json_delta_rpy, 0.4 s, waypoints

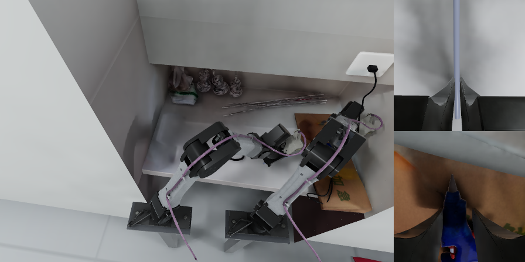R 338 -515 44, 15 -60 -79, -96 -28 3, 36. L 262 -259 19, 22 -65 -72, -95 -32 -1, 6. Camera -183 49 896, 54 3 -84, 8 -100 2

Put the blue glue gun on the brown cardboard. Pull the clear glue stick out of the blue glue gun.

{"right": {"position": {"x": 4.6, "y": -4.4, "z": 27.4}, "rotation": {"roll": -0.2, "pitch": -0.4, "yaw": 0.7}, "grip": 0.00}, "left": {"position": {"x": -10.5, "y": 24.6, "z": 22.1}, "rotation": {"roll": 0.0, "pitch": 0.0, "yaw": 0.2}, "grip": 0.00}}
